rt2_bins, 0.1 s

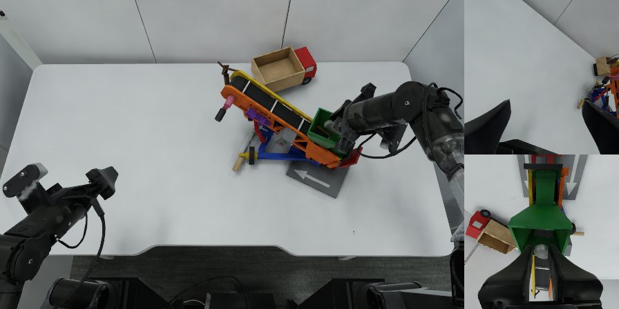R 352 -207 215, 32 35 -88, -88 46 -14, 18. L 197 271 258, 69 -11 -72, 34 -82 45, 90. Camera 2 -3 847, 40 2 -92, 1 -100 -2

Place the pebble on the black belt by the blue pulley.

0 129 128 125 128 128 128 255 128 128 128 128 128 128 25
